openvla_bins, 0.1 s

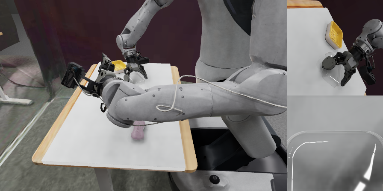R -35 -78 1019, 27 96 -3, -87 23 -43, 120. L -169 -83 627, -53 -43 73, 46 -87 -18, 120. Camera 544, 0 -81 -58

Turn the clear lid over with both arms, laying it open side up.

128 128 128 128 128 128 169 128 128 128 128 128 128 254
